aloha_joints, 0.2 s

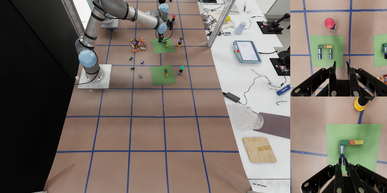R joints 116 -54 88 -124 -91 17, 552 38 34, 0 0 -100, 15 -99 0, 15. L joints -84 -105 -104 -61 90 7, 560 298 133, 0 0 -100, -2 -100 0, 35. Camera 416 -1107 1033, 0 47 -88, 100 1 0
[-1.470, -1.827, -1.820, -1.067, 1.572, 0.117, 0.40, 2.017, -0.941, 1.529, -2.160, -1.580, 0.303, 0.17]

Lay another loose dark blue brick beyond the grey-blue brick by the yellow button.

[-1.470, -1.827, -1.820, -1.067, 1.572, 0.117, 0.39, 2.016, -0.921, 1.524, -2.175, -1.580, 0.301, 0.17]
